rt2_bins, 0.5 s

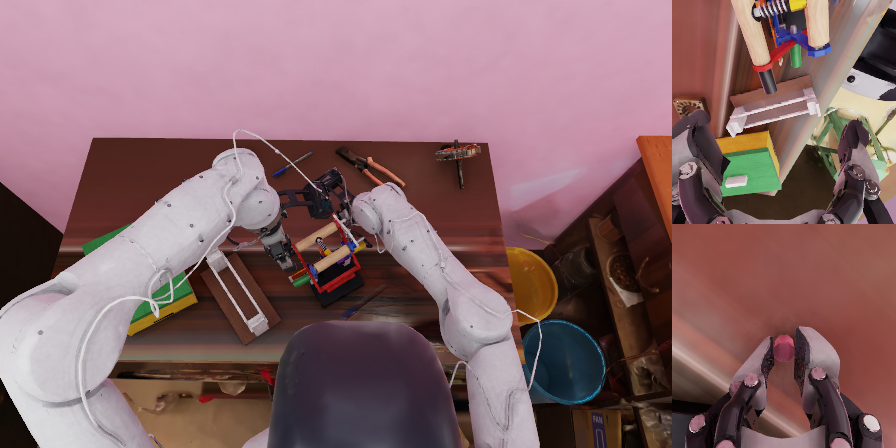R 642 -22 32, 39 33 -86, 64 -76 0, 17. L 450 105 273, 5 -17 -98, -94 -33 1, 102. Camera 78 14 1111, 45 -2 -90, -1 -100 1

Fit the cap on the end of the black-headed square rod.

0 126 125 147 131 130 128 255 128 129 122 103 120 129 126
